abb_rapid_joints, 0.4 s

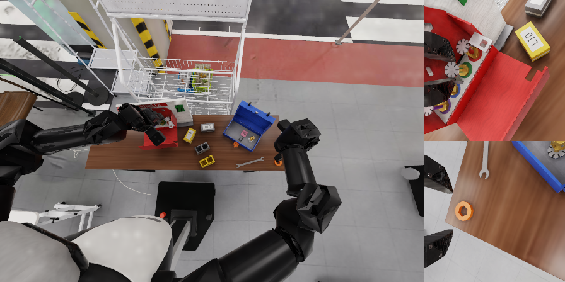R joints -57 -63 74 -59 -1 64 78, 344 -648 110, -24 -9 -97, 36 -93 0, 62. L joints -76 28 -92 -102 -31 26 -82, 519 36 195, 33 4 -94, -60 78 -18, 27. Camera 240 -253 854, 26 0 -97, 2 -100 0
T_ROB_R: MoveAbsJ [-57.1,-63.2,73.8,-58.8,-0.7,63.9,78.0], vmax, fine, tool0;
T_ROB_R: g_MoveTo 61.5;
T_ROB_L: MoveAbsJ [-76.3,27.7,-92.1,-101.6,-31.2,25.8,-82.1], vmax, fine, tool0;
T_ROB_L: g_MoveTo 27.2;

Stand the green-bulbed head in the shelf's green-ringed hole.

T_ROB_R: g_MoveTo 62.2;
T_ROB_L: MoveAbsJ [-76.9,28.1,-91.5,-103.0,-31.0,26.2,-83.4], vmax, fine, tool0;
T_ROB_L: g_MoveTo 42.2;
